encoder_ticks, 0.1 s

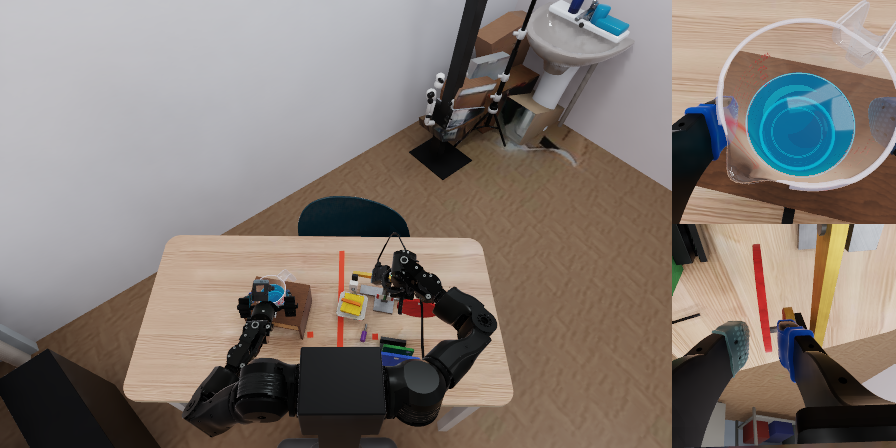R joints 76 47 -77 90 64 37 -87, 317 -182 231, 10 -22 -97, 97 -19 14, 21. L joints 0 -43 20 105 -43 25 26, 331 204 180, 81 2 -59, 3 -100 1, 87. Camera -180 -2 1279, 57 1 -82, 1 -100 -1
2913,2584,1177,3076,2777,2466,1059,21,2044,1563,2275,3246,1559,2338,2343,87

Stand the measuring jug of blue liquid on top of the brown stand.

2913,2584,1177,3076,2777,2466,1059,22,2043,1569,2278,3231,1562,2327,2326,72
